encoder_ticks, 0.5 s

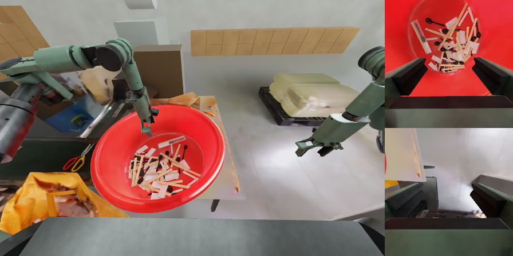R joints 148 -40 -93 -116 104 143 73, 395 -457 324, -1 0 -100, 2 -100 0, 75. L joints -11 60 -12 -100 -103 94 -4, 523 211 346, 0 -1 -100, -99 -11 0, 75. Torso joints 597. Base. Head 0 45. Camera 105 1 766, 71 3 -70, 2 -100 -2
3733,1595,986,732,3237,3670,2878,75,1927,2733,1911,908,876,3118,2005,75,597,0,0,2048,2048,2558

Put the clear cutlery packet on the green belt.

3733,1595,986,732,3237,3670,2878,75,1927,2734,1911,908,876,3118,2005,75,597,20,-16,2017,2048,2557
